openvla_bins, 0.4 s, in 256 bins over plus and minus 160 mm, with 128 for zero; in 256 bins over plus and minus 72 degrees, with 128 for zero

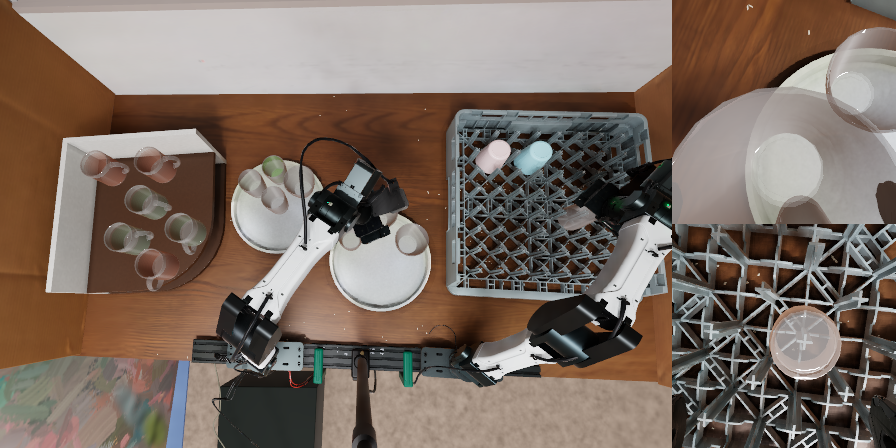R 598 -39 849, 25 -11 96, 73 68 -12, 79. L 98 -25 882, 49 2 87, 32 92 -21, 85. Camera 1042, -6 -20 -98

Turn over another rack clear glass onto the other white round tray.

128 128 128 128 128 128 211 128 128 128 128 128 127 195
